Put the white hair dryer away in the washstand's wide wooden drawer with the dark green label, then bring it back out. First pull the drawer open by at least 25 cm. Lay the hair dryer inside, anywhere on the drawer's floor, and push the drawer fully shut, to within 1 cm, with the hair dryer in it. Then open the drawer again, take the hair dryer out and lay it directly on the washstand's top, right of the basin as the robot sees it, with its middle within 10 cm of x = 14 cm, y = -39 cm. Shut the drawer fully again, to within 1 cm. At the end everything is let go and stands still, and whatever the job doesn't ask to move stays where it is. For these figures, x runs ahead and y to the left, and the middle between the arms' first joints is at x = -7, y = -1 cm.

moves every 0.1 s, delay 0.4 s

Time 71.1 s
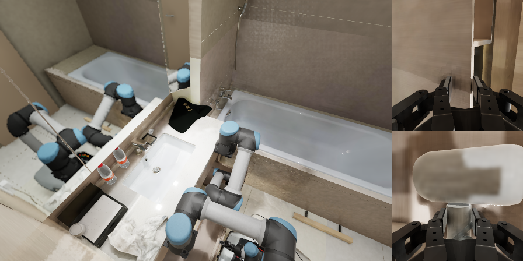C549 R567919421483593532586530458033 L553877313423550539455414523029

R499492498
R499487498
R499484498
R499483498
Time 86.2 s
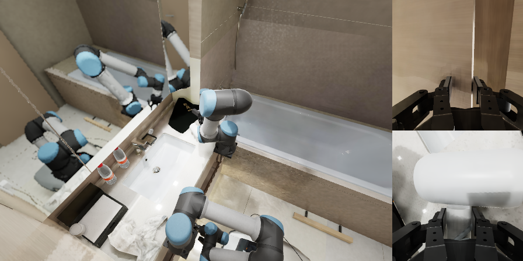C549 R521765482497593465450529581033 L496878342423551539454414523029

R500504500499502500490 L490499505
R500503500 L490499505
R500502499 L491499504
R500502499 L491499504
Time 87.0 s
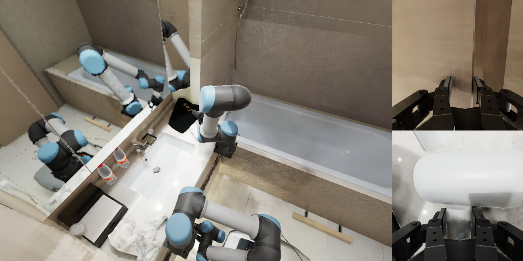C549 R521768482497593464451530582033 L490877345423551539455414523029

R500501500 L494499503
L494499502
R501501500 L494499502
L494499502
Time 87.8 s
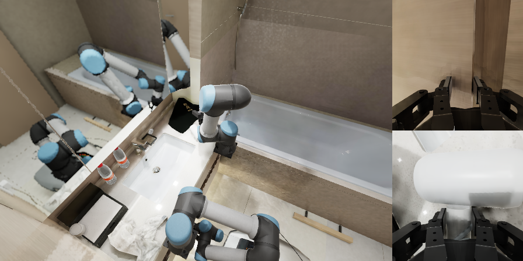C549 R521769482497593464452530582033 L488877346423551539455414523029

L494499502
L495499502
L495499502
L495499502
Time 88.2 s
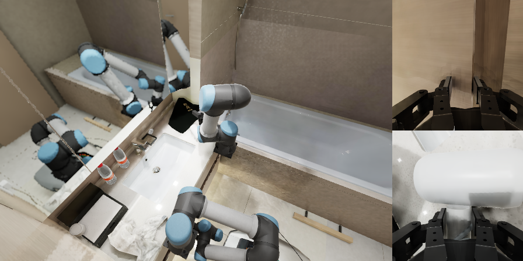C549 R521769482497593464452530582033 L487877346423551539455414523029

L495499502
L496499502
L496499501
L497499501
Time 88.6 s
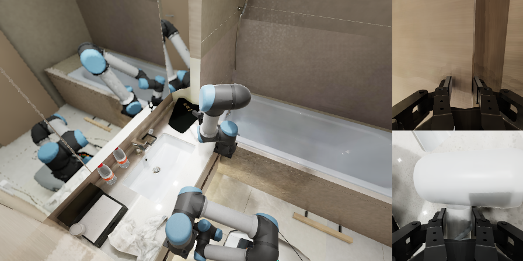C549 R521769482497593464452530582033 L486877347423551539455414523029

L498499501
hold
hold
hold
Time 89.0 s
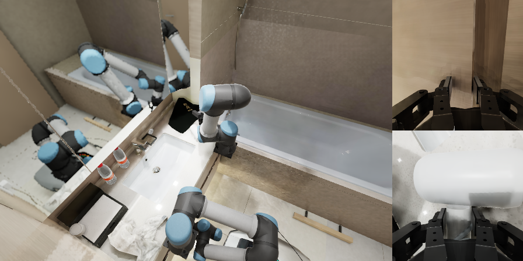C549 R521769482497593464452530582033 L486877347423551539455414523029

hold
R500501500500499500537 L500499499
R500500500500500500537 L501498499
R500500500500500500537 L502496498
R500499500500500500528 L504495498
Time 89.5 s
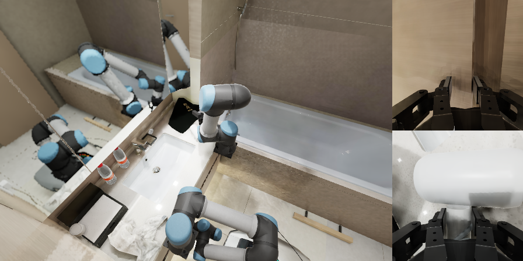C549 R521769482497593464452530582033 L485877347423551539455414523029

R500500500500500500517 L505493498
R500500500500500500506 L506492497
R500497501 L507490496
R500494502 L508490496
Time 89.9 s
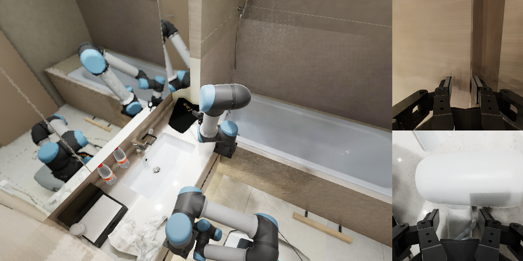C549 R521769482497593464451530582064 L486876347423550539455414523029

R500490504 L509489496
R500488506 L509489496
R501486507 L509489496
R501486507 L509489496
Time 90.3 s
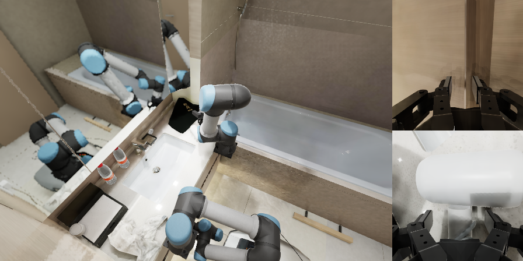C549 R521768482497593464451530582070 L487873346423550539455414523029

R501486506 L509489495
R500486506 L509489495
R501485506 L509489495
R501485507 L509489496
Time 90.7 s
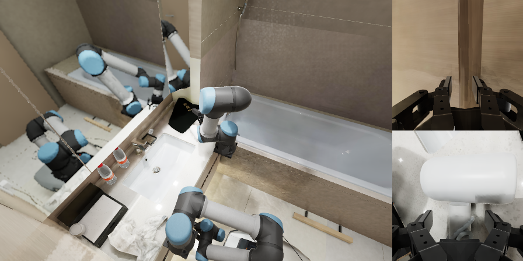C549 R521764483497593463451531582070 L490869345423550539455414523029

R501485507 L509489496
R501486507 L509489496
R501486507 L508489496
R501486507 L507490496
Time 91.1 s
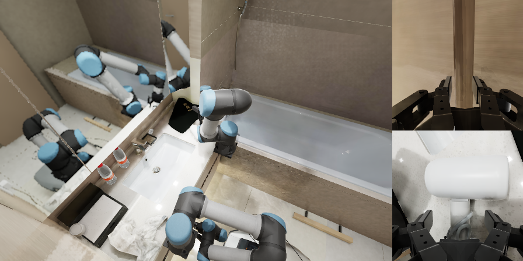C549 R521759485497593463451531582070 L493865343423550539455414523029

R501489505 L505494497
R501492503 L504497498
R501495502 L503499498
R500495503 L503499498
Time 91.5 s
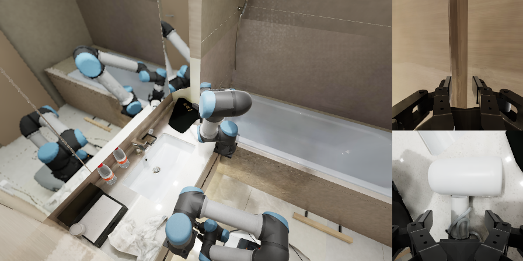C549 R521754487497593463451531582070 L495861342423550539455414523029

R500496503 L502499499
R500496503 L502498499
R501496502 L502498499
R501496502 L503499499
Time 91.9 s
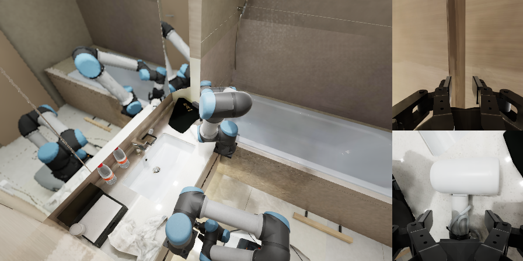C549 R521753488497593463451531582070 L496860342423550539455414523029

R501496502 L503499499
R500497502 L502499499
R500497502 L502499499
R500497502 L502500499
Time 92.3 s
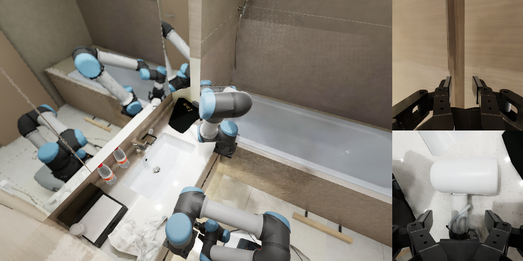C549 R521751488497593463451531582070 L496859342423550539455413523029

R500496502 L503500499
R500496502 L503499499
R500496502 L503499499
R500497502 L502499499
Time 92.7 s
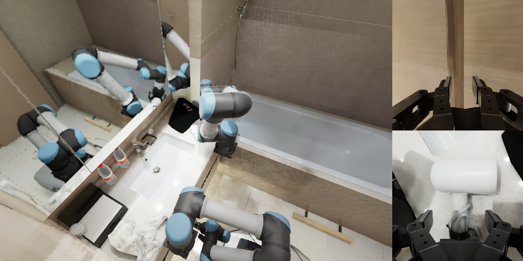C549 R521751489497593463451531582070 L496859342423550539455413523029

R500498502
R500498501
hold
hold
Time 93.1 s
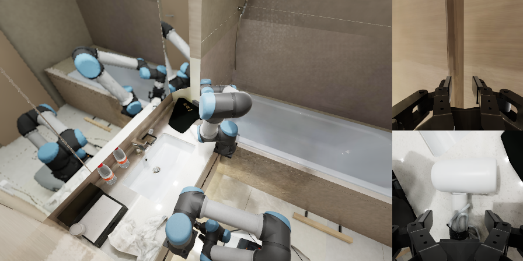C549 R521750489497593463451531582070 L497859341423550539455414523029

hold
hold
hold
hold
hold
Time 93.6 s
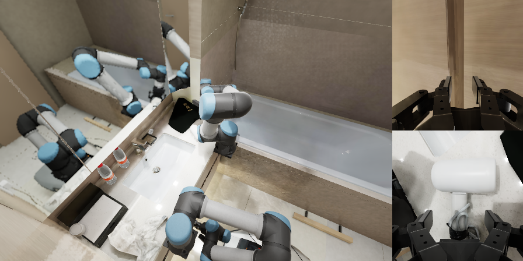C549 R521750489497593464451530582070 L497859341423550539455414523029

hold
hold
hold
hold
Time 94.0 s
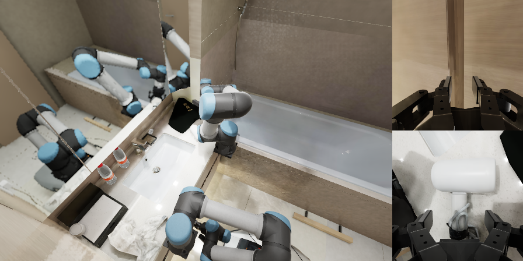C549 R521749489497593464451530582070 L497859341423550539455414523029

hold
hold
hold
hold
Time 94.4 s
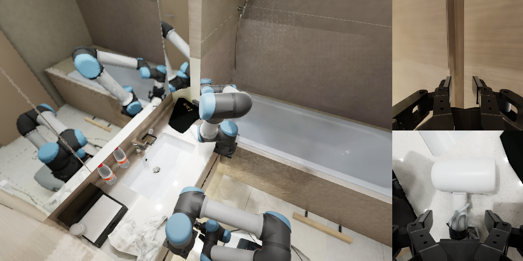C549 R521749489497593464451530582070 L497859341423550539455414523029

done
